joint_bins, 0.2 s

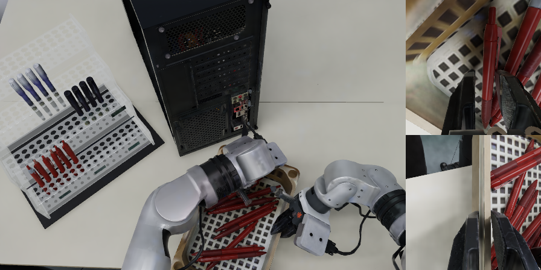R joints -69 -59 76 20 15 -63 64, 213 -77 75, -33 56 -76, 29 83 48, 9. L joints -101 7 -77 44 -56 88 -31, 304 -1 61, 2 3 -100, -84 -54 -3, 18. Camera 20 3 868, 45 8 -89, 5 -100 -7

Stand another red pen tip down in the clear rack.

128 128 128 128 128 128 128 0 127 128 123 130 120 125 132 48
